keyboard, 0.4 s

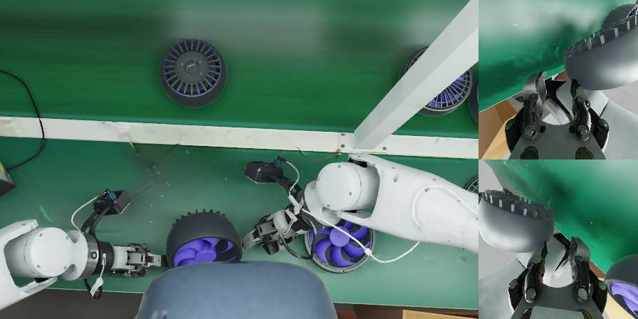R 29 1205 36, -63 70 -34, 71 70 12, 44. L -156 1205 1, 66 75 -4, 75 -66 4, 44. Camera 1288, 0 99 16, 100 0 0

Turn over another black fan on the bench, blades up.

R> d3 f5 s7 k12 e4 l11 L> a1 f7 s9 k15 q4 j3 z2
